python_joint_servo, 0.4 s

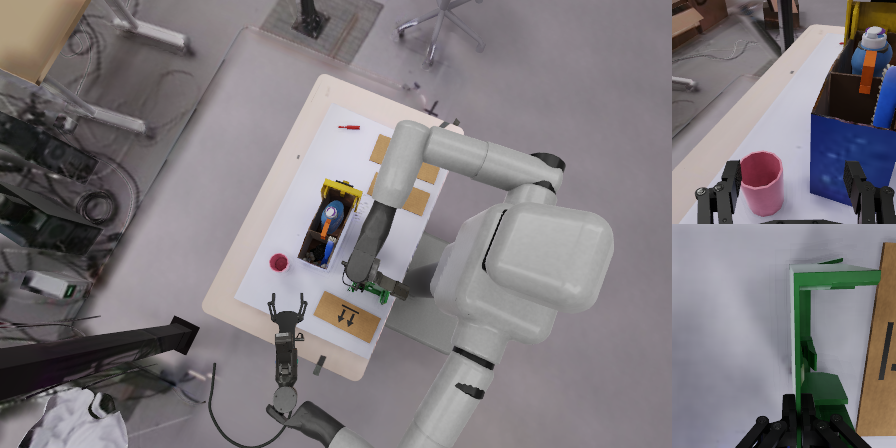R joints 92 -7 -113 -88 10 -2 63, 244 120 97, -14 6 -99, -4 100 7, 3. L joints -26 77 55 -84 -67 -26 -53, 430 260 204, 44 -88 -21, -90 -43 -8, 72. Camera 313 192 1240, 8 -17 -98, -91 -42 0
right.servo_j([1.609, -0.116, -1.970, -1.538, 0.170, -0.042, 1.096])
right.gripper.move(0.003)
left.servo_j([-0.456, 1.344, 0.952, -1.471, -1.161, -0.452, -0.923])
left.gripper.move(0.072)

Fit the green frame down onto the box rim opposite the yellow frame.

right.servo_j([1.621, -0.110, -1.958, -1.547, 0.179, -0.040, 1.106])
right.gripper.move(0.000)
left.servo_j([-0.459, 1.339, 0.951, -1.463, -1.160, -0.450, -0.936])
left.gripper.move(0.038)
